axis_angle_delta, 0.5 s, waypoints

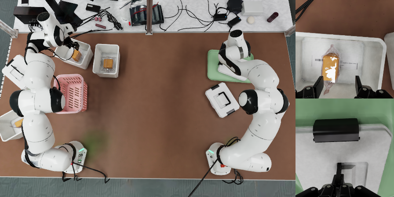R 682 -678 56, -15 -38 -91, 92 -39 1, 8. L 742 546 163, 1 -5 -100, -27 -96 4, 59. Camera 142 -3 1302, 19 0 -98, 1 -100 0

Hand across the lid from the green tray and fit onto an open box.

right position: -0.5 1.4 5.5; rotation: 0.03 -0.02 -1.00 5.7; gripper: 0.0
left position: -4.7 -7.7 3.5; rotation: 0.13 0.08 0.99 17.9; gripper: 5.9
